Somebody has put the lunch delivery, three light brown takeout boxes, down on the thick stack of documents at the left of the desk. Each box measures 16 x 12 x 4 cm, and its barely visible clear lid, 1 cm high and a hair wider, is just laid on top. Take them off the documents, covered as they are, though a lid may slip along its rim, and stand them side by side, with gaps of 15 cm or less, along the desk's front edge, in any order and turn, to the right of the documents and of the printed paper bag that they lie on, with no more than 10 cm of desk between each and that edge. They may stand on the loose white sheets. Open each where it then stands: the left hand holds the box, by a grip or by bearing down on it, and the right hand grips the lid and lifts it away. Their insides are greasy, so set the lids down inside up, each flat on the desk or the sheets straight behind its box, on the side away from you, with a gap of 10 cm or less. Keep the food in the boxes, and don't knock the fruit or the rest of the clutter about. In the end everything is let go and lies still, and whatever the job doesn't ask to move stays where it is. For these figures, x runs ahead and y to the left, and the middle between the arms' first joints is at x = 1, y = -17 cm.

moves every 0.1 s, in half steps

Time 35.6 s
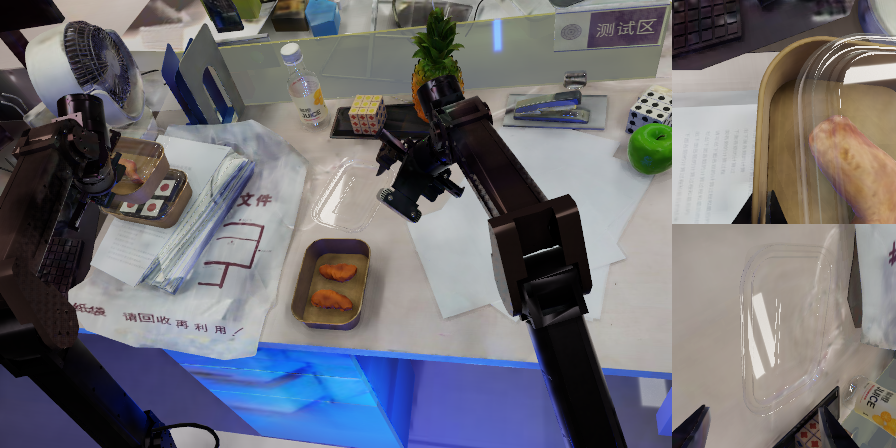C550 R480686419439574527434433534052 L356657416452579538535478591002

L498494500
L500498498
hold
hold
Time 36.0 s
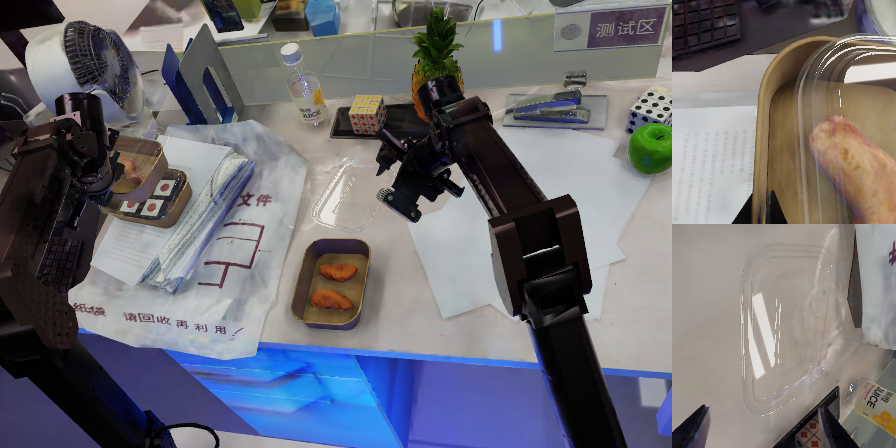C550 R480686419439574527434433534052 L356656416452579538535477591002

hold
hold
L508500498500504500498
L518500498500506500498
L544498495500514500498
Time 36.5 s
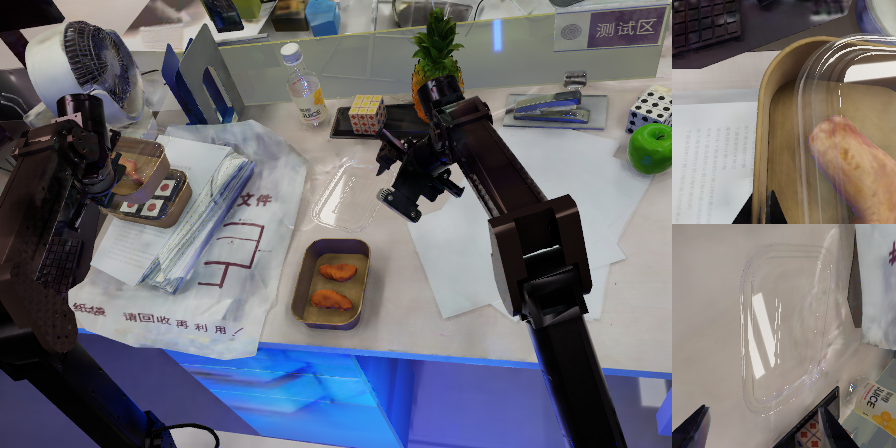C550 R480686419439574527434433534052 L358656415453579539537478590002

L564498493500522500498
L591496488500530500498
L609496486500536500498
R503496495495504503500 L623500481498542500498
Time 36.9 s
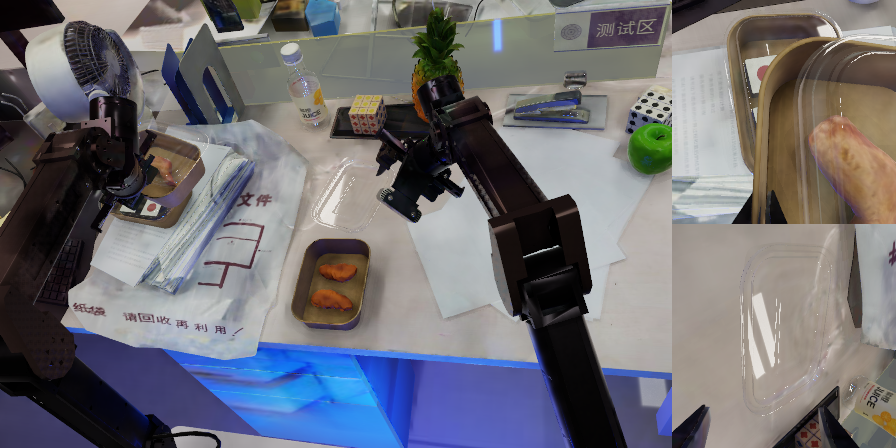C550 R480686419439574527434433535052 L376656412461579547554478581002

R508494490491510506500 L626502478498544500498
R522486477477524515500 L627506474498544498498
R533478471468534523500 L629508470498544498498
R543472461457546531500 L630512465498544498498
